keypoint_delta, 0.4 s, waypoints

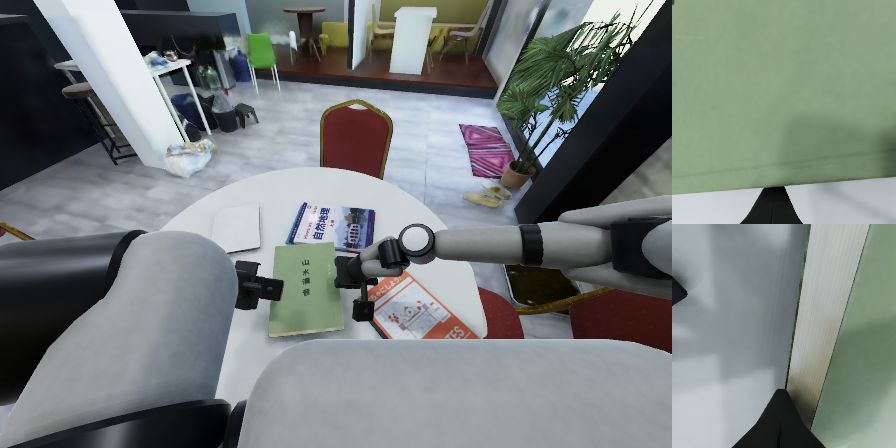R 10 546 317, -42 89 20, -90 -38 -19, 0. L -175 542 301, 41 83 39, -14 47 -87, 0. Base. Camera 590, 0 72 69, 100 0 0

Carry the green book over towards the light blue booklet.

R463506488497499496497499494 L466505471495501506493501506 B500500500
